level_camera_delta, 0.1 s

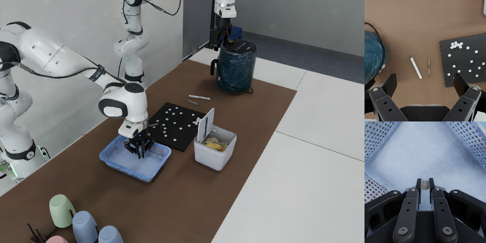R -170 888 892, 0 100 -1, -95 0 -30, 14. L 196 571 1321, 1 100 -1, -60 -1 -80, 87. Camera 943, 1 62 79, 100 -1 0

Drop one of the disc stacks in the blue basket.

R500500500500500500486
